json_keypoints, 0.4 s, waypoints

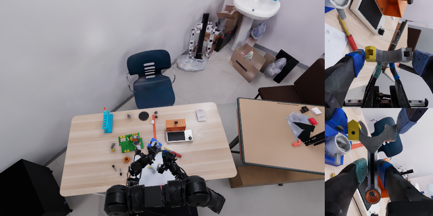R 257 -52 174, 90 40 -19, 34 -36 87, 13. L 271 -10 186, 60 -63 -49, 34 -36 87, 61. Camera -42 -37 1251, 50 -3 -87, -11 -99 -2
{"right": {"points": [149.5, -99.6, 196.3, 251.5, -45.7, 159.4, 262.7, -57.4, 187.8]}, "left": {"points": [198.6, 65.2, 244.5, 284.3, -24.9, 220.8, 257.2, 4.0, 150.3]}}

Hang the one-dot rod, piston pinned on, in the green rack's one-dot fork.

{"right": {"points": [149.5, -99.6, 196.4, 253.7, -48.0, 164.9, 260.5, -55.2, 182.3]}, "left": {"points": [198.8, 65.3, 244.3, 277.2, -17.1, 201.7, 264.7, -3.7, 169.1]}}
